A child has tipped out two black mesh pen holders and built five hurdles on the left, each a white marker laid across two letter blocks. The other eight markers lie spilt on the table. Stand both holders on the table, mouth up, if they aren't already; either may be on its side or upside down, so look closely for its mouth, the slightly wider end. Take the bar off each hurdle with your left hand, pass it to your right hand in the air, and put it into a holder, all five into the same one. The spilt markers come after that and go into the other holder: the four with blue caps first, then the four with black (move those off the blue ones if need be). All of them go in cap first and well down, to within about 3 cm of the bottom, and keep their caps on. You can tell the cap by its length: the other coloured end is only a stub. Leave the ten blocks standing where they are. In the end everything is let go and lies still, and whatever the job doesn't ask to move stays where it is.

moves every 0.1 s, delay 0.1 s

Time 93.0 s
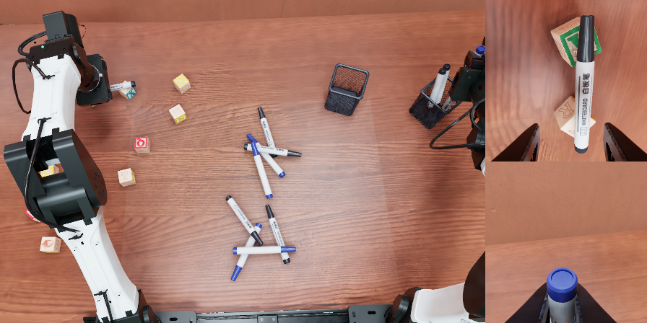C570 R606670367510537593599500489014 L411703371494593535481464591040

R498542501497500501500 L492523514
R497546499497500501500 L496532509
R495547498 L498531508
R495544498 L499525507
R496543499 L499520506
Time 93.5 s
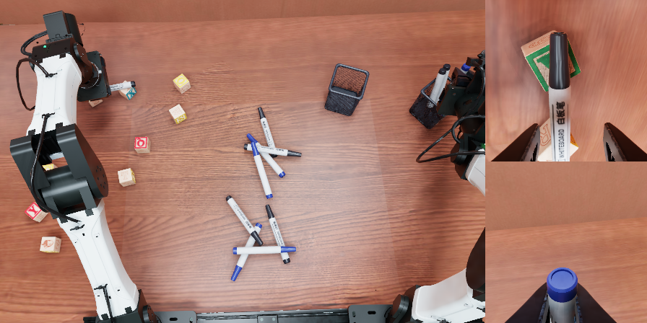C570 R606687366510537592599500489014 L409712375494594535480465591040

R497536500 L499514504
R496531501 L500511502
R496518502 L500508501
R496509502 L500507501
R496503502 L500507501
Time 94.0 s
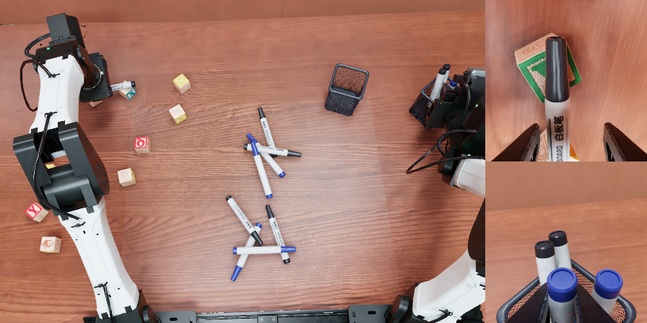C570 R606696366510539591599500488014 L409713376494593535480464591040

R496501502 L500508501
R496501502 L501509497
R496501502 L502511494497501498500
R497501502 L503512492497501498500
R497501502 L503512492496501498500
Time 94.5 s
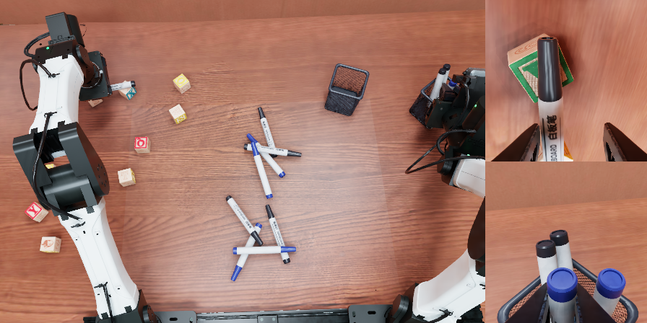C570 R605696366510539591599500489014 L408713376493593536480463591040

R497501502 L504512491496501498500
R497501502 L504510493497501498500
R497501501 L504511493497501498500
R497501501 L504510492497501498500
R497501502 L504511492496501498500
R497501502 L504510493497501498500
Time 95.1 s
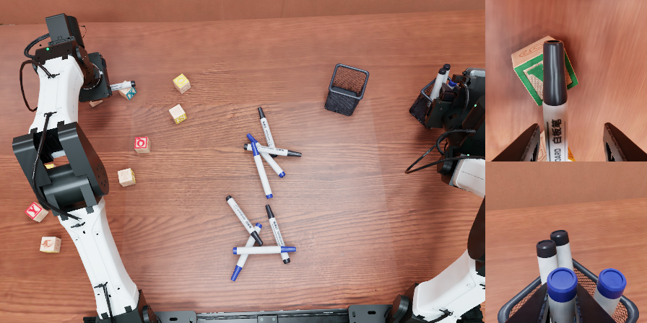C570 R605696366510539591599500488014 L408713376493593536480464591040

R497501502 L504509494497501498500
R497501502 L504509494497501498500
R497501502 L504509494497501498500
R498501501 L504509494497501498500
L504509494497501498500
L504508494497501498500
L503508494
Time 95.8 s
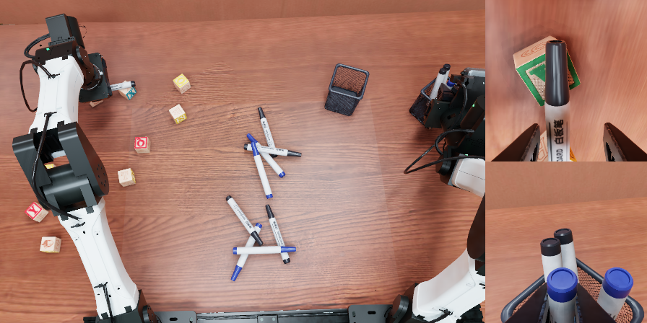C570 R605697366510539591599500489014 L408714375494594535480465591040

L502507496
L502506497
L502506497
L502506497
L502506497
L502506497
L502506497
L502506497
L502506497
L502505498
L501504499
L501503499
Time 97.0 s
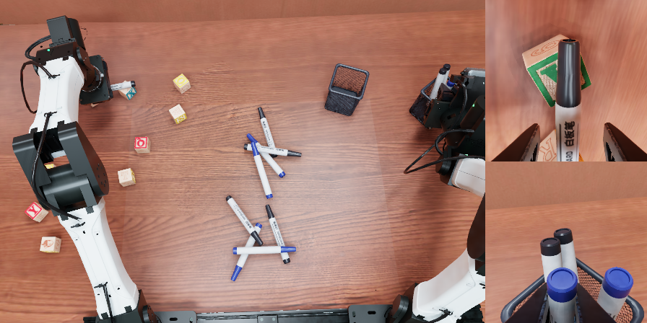C570 R605697366510539591599500489014 L409714375495594534480466592040

L500503499
R500499501500500500540 L500503499499500500460
R500499501500500500540 L500503499499500500460
R500499501500500499533 L500503499500500500486
R500499501500500499514 L500503500500500500487
R501499500500500500506 L500503499500500500487
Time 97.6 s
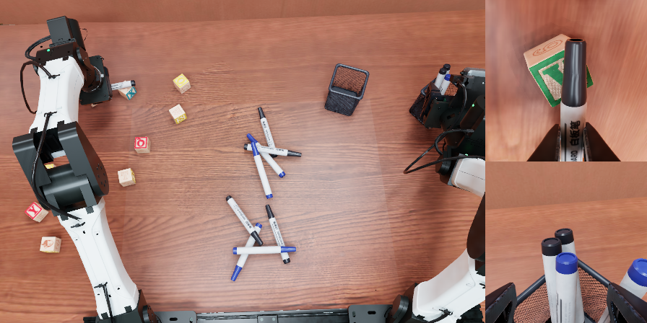C570 R604697366510539591599500489066 L409715375495594534480466592014

R501499500 L500503499499500501487
L500503499
L500503499
R500488497502500499500 L500483504502500501490
R500476493503500499500 L499464508505500502490
R499465487503500499500 L502447507505501500490
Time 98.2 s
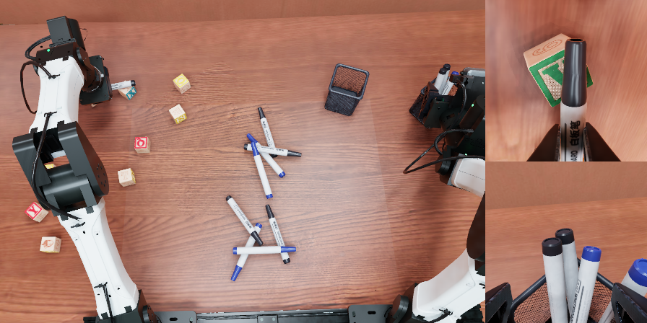C570 R604697366510540591599500489066 L409714373496595531479469593014

R498454483504500499500 L505434508507501499490
R495447481505499499500 L522430501507504493490
R492447480504498500500 L538432493505506487490
R479451480504493502500 L557437482502507479490
R468452482506489504500 L571438479502508474490
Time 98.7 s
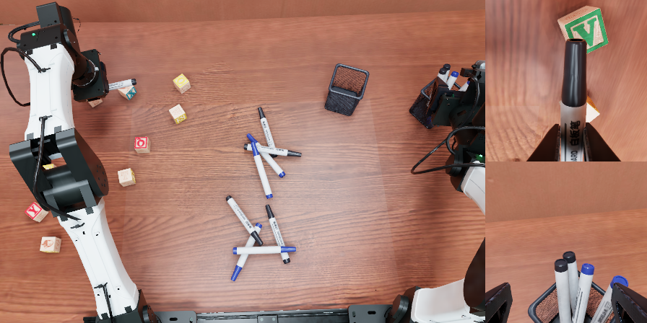C570 R602680359509539591599501490066 L417701366509597522478480596014

R451458483509483507500 L583438478503509471490
R437465483509478510500 L588441475502509469490
R425476481508474512500 L589446471500509468490
R421480480508473513500 L589449469498509467490
R420482479508472514500 L588451467498509466490
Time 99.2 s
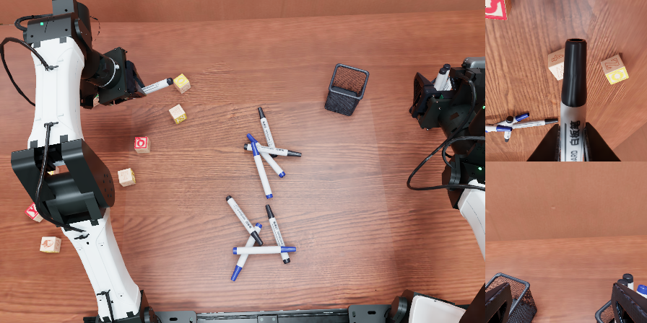C570 R576667354479527594598512518066 L451685354550586512485495599014

R420482478508472514500 L589450466498509465490
R421488479506472515500 L589450464497508465490
R421495479504472515500 L588450463497508465490
R423498478503473514500 L583455464497507466490
R424501478502473514500 L578460466497507467490
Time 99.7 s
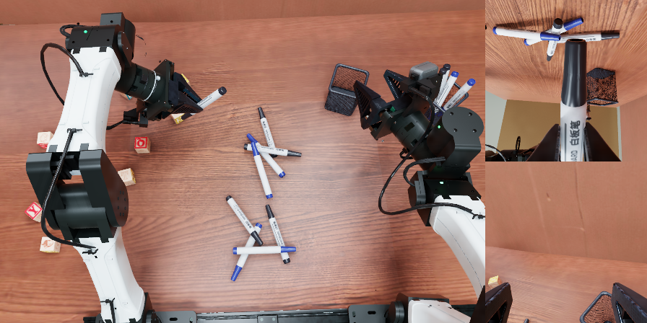C570 R547660348446509584583522551066 L480677341578563499496506600014

R425497481503474513500 L559473473496505473490
R426490484505474513500 L544485479496503479490
R431495486503477511500 L525497488496501486490
R435498489502479510500 L514504492496500491490
R444501496502484508500 L509497496499501494490
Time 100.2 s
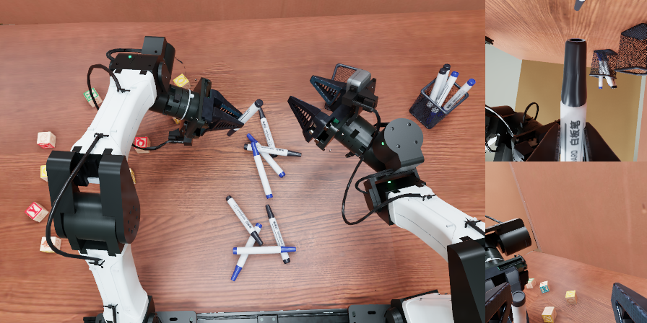C570 R515658341421491561557527578066 L495680335589544494501512599014

R452504501502488506500 L508492497499501496490
R465512504500494503500 L508490498500501496490
R475516504499498501500 L508491499501501496490
R486518503498501500500 L508491499501501496490
R493518502 L507491498500501497490
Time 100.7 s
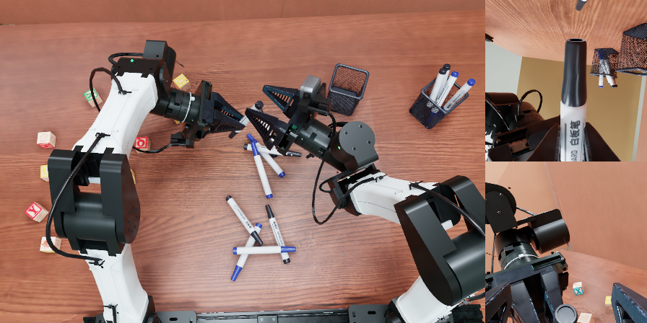C570 R499665340415488551546530583066 L495680335590543494501512599014

R498510502 L507489497501501497490
R501506501 L507487498502501497490
R502502500 L507487498502501497490
L507487497501501497490
L507487497501501497490
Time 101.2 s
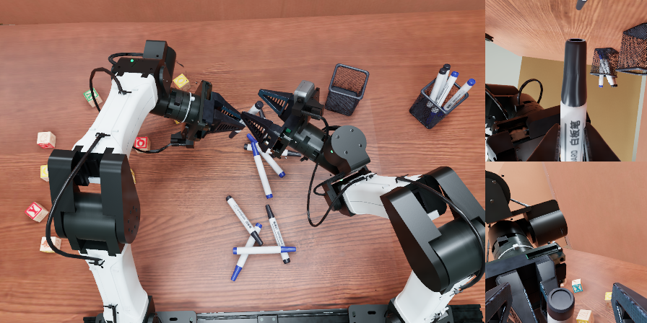C570 R499667341416488553547530583066 L495680335590543494501512599014

L507487498502501497490
L507487498502501497490
L507487498502501497490
L507487498502501497490
L507487498502501497490
L507487498502501497490
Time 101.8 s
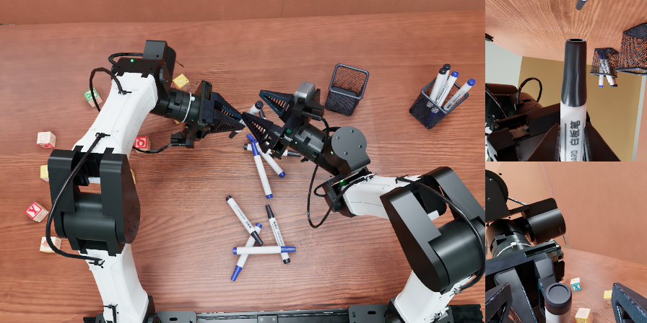C570 R499668341416488553548531582066 L495680335590543493501512599014

L506488498501501497490
L505489498
L503490500
L501491501
L501491501
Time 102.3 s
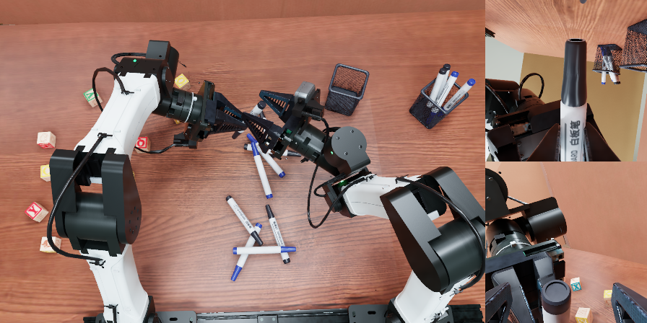C570 R499668341416488553548531582066 L496679335591541492502513599014

L501491501503500499490
L501492501
L501492500
L501492500
L501492500
L501492500
L501492500
L501492500
L501493500
L501494500
L500497500
hold
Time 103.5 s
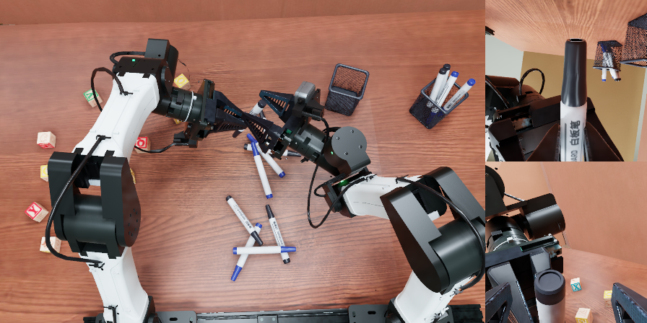C570 R499668341416488553548530582066 L497677334591541493502512599014

hold
hold
R499500500499500500460
R499500501499500500460
R499500501499500500460
R500501502499500500474
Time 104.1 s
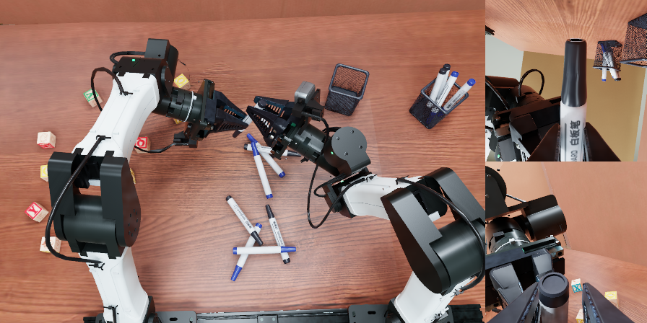C570 R498667340415487552547530583014 L497677335591541493502511599014

R502503504499501500487
R502503504499501500487
R502503504499501500487
R500500500500500500490
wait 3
R500500500500500500506 L500499500500500500528
L500499500500500500528
L500500500500500500520
hold
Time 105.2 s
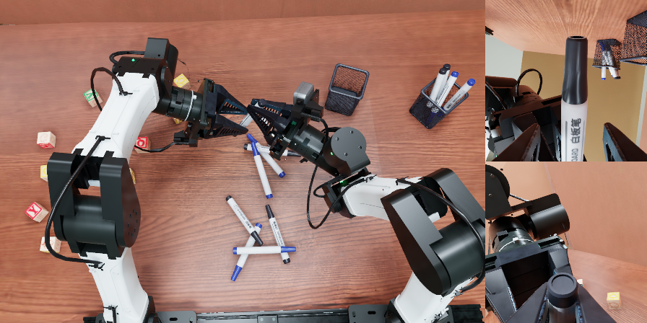C570 R498667340415487552547530583014 L497677335591540494502511599041

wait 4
R507497497501500501500 L492494504502500501500
R514493494503500501500 L484486508504500501500
R526495494501502500500 L478485510508502503500
R535496496500504498500 L473492510511504505500
R548491502498509495500 L482509504516512513500
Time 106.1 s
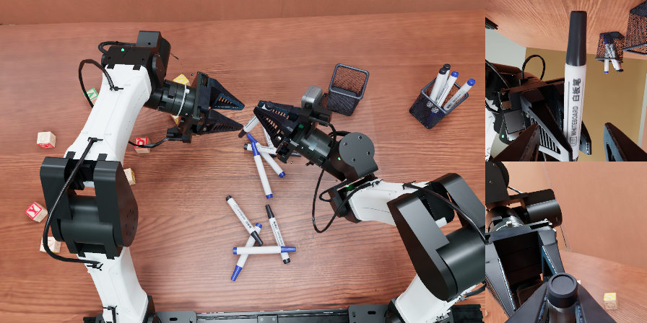C570 R505665338418486555550528582014 L493668334591541493504508600041

R555486506496513493500 L493524500521519521500
R564470511499517492500 L503533495526525529500
R568459515502520491500 L511534489529530534500
R572464517501521490500 L511540485528532537500
R573466519501522489500 L507543484529532538500
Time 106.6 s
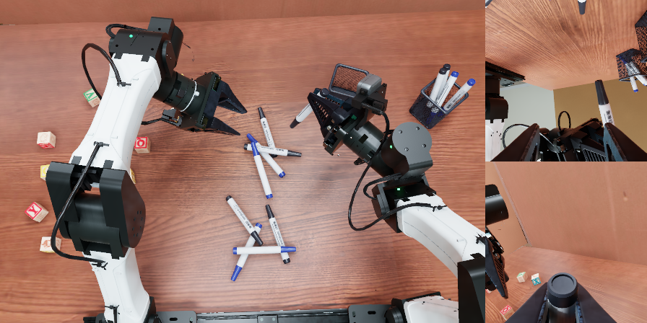C570 R532659343433502575572529563014 L496674329570569483536485592041

R575471520501523488500 L502541487531531539500
R576473520501523487500 L499539487531530540500
R578482522499523487500 L498538490531530540500
R580489524497524487500 L496538492531529541500
R581492524496524487500 L493538496530527539500
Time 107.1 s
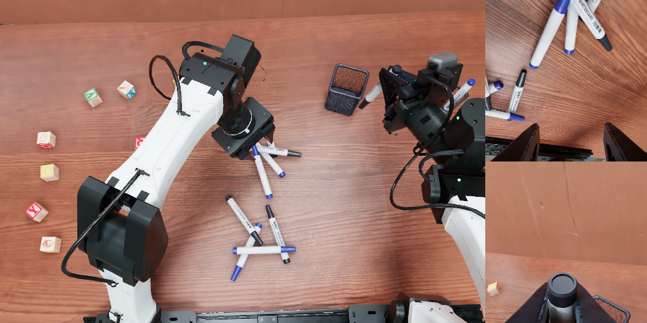C570 R567653351466518592593519531014 L506688321526597498582479553041

R582494524495524487500 L491536499529525538500
R583500523495524487500 L485541505522518532500
R583504522495525487500 L482545509516512526500
R572514522494522488500 L480541512510506519500
R562523521493519491500 L481538511505503515500
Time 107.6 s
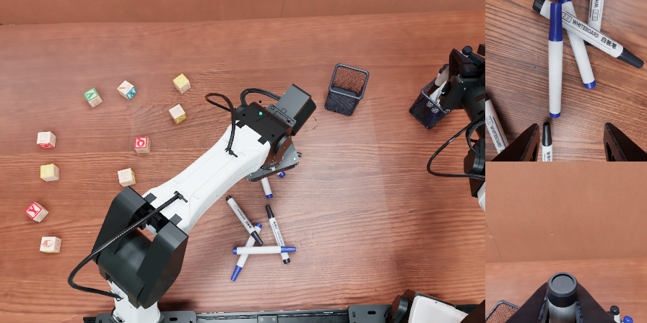C570 R597656360499528596600505500014 L506700321503598518595492530041

R543527521495513494500 L485530507502501512500
R529526522497508496500 L487527503500500510500
R518521520499504498500 L488522502499500509500
R512519519 L489520502499500508500
R508513513499502500500 L489520502499500508500
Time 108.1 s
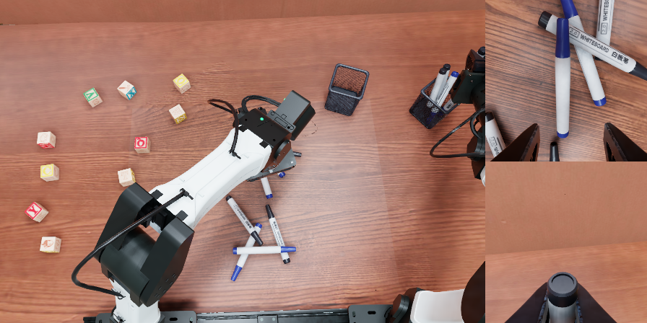C570 R605665365508530595600500492014 L505702322501598519595493529041

R506511507 L489520502499500508500
R505506505 L489520502499499508500
R505505505 L489520502499499508500
R505507504 L489520502499499508500
R504507504 L489520502499499508500
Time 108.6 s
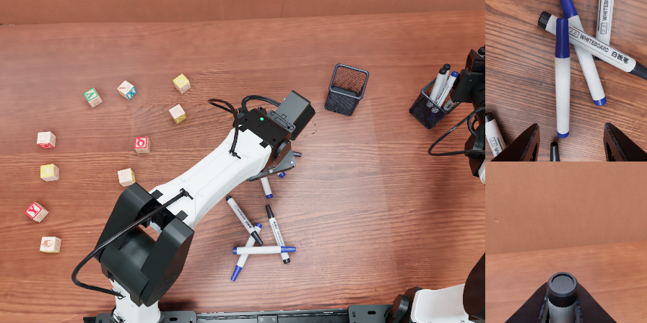C570 R606666366509531595600500490014 L505702322500598519595494529041

R504507504 L489520502500499508500
R504507505 L489520502499499508500
R504507504 L490517501499499507500
R504507504 L492512502500500506500
R504507504 L493511502500500505500
R504507504 L493512502500500505500
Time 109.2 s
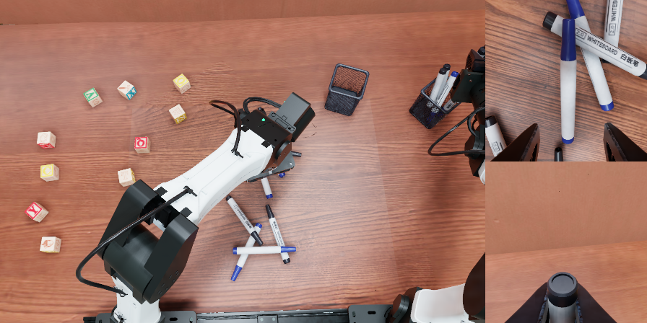C570 R606667366509531595600500490014 L504704322498598519596496529041

R504507504 L493512501500500505500
R503506504 L493511501500499505500
R502501504 L493512501500499505500
R501497503 L493511501500499505500
R501495503 L493511501500499505500
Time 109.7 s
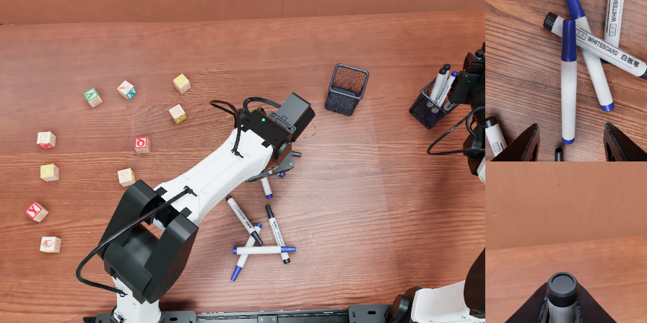C570 R606669367509533594600500490014 L504704322498598519596496529041

R501495503 L493511501500500505500
R501495503 L493511501500499505500
R501495503 L493512501500499505500
R502495502 L494512501500499505500
R501495502 L494512501499500505500
R501497502 L494511501499500504500
R500498501 L494511501500500504500
R500498501 L494511501500499504500
R500498501 L494511501499499505500
R501498501 L494511501499499504500
R501498501 L494511501500499504500
R500498501 L494510501500499504500
R500498501 L494510501500499504500
R500506502 L492520504500499506495
R500514502 L490530507500499508495
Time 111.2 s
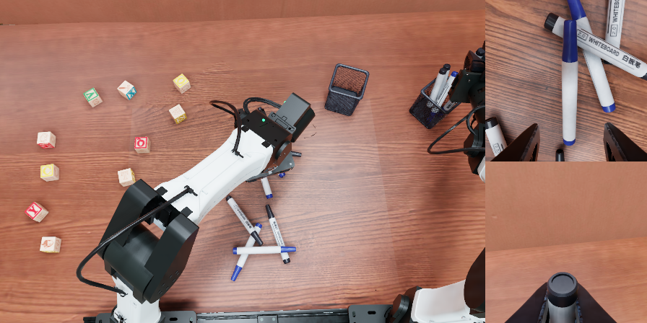C570 R607668368509530595600500490014 L504705323498598520596496529038

R500530500 L489539508500499508500
R500545497496500501500 L488542507499499508500
R499558492494500503500 L488539506499499507500
R498561489494499503500 L488535506499499507500
R498557488495499502500 L487532505499499506500
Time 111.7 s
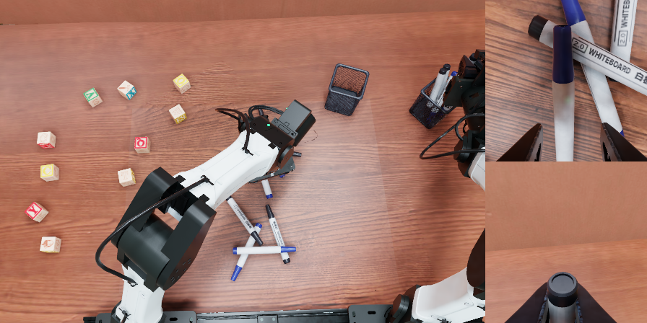C570 R607681369510528596600499490014 L505717325495598520596499529037

R499554488495500502500 L486529505499499506500
R500547488495500502500 L486522503499499506500
R500543489494500502500 L487517502500499505500
R500530490495499502500 L488514502500499505500
R499519491496499501500 L488512501500499505500
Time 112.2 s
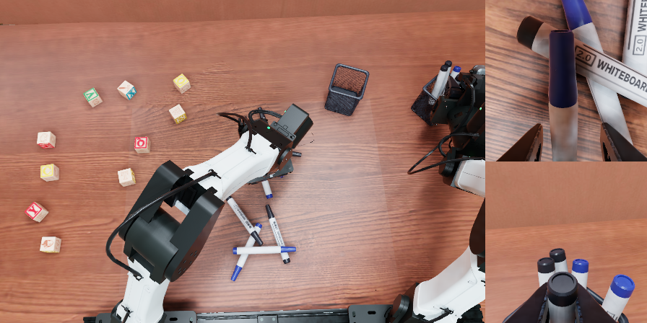C570 R608694367510530595599500489014 L504720326495598520596499529037

R498512492497499501500 L488511502500499505500
R497511492 L488511502500499505500
R497511492497499501500 L490508502500499504500
R497511492497499501500 L492505502500499502500
R497511492497499501500 L492505502
R497511492497499501500 L492505502
R497511492497499501500 L492505502
R498508494 L492505502
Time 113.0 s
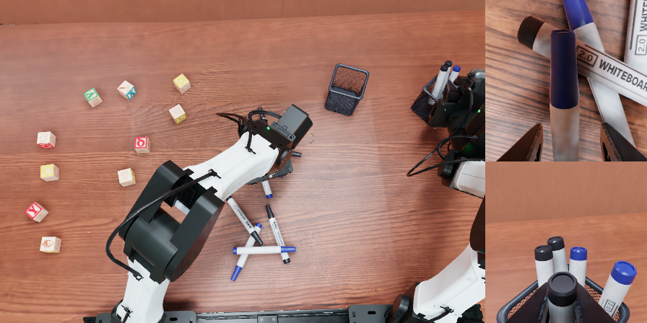C570 R607696366510532594599499489014 L504720326495598520596500528037

R499504496 L492505501
R499502498 L492505502
R498501499 L494504501
R498501499 L495504501
R498501499 L495504501
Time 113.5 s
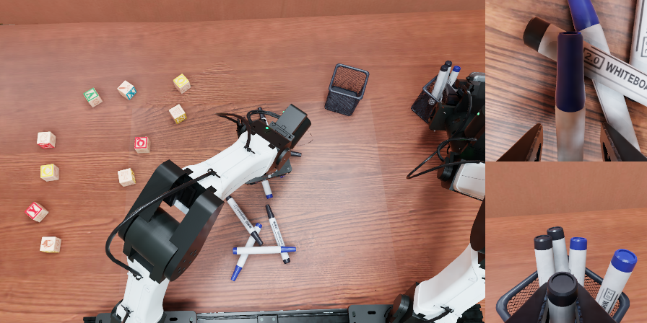C570 R607696365510532594599499490014 L503721326494598519596500529037

R498501499 L495504501
R498501499 L495504501
R498501499 L495504501
L495503501
L496502502
L497502502
L498502501
L498502501
L498502501
L498502501
L498502501
L498502501
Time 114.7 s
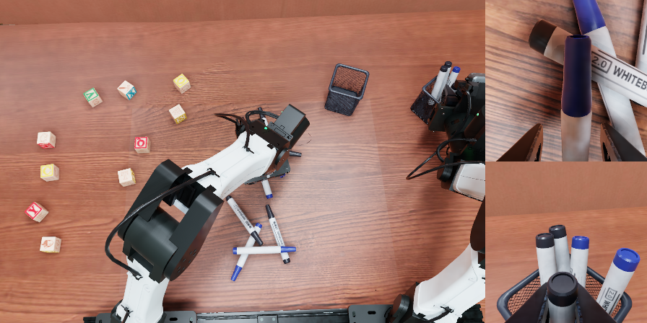C570 R607697365509533594600500490014 L503721326494598520596500529036

L499502500
hold
hold
hold
R501500500501500500540 L500502499499500501495
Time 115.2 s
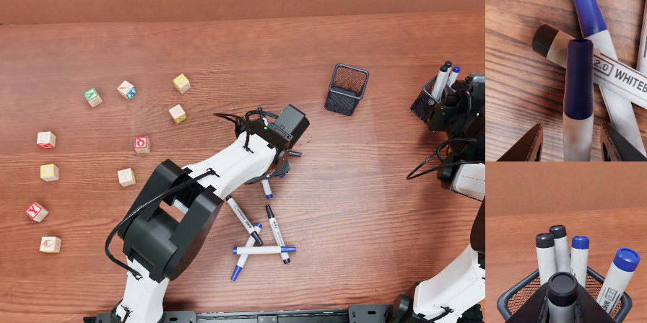C570 R607697365509533594600500490014 L502721326493598520596501529036

R501499500501500500540 L500502499500500500495
R501499500500500500533 L500502500500500500494
R501500500500500500513 L500501499499500500494
R502499500500501500506 L500501499499500500494
R502499500 L500500499499500500494
